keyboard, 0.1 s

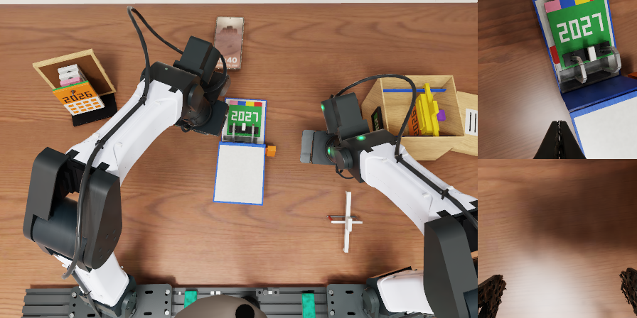R 199 818 319, 1 92 39, 100 2 -7, 93. L -60 764 352, 21 96 17, 93 -14 -35, 0. Camera 883, 0 94 34, 100 0 0

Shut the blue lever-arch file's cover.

R> x1 L> a4 f3 s7 i2 e3 l2
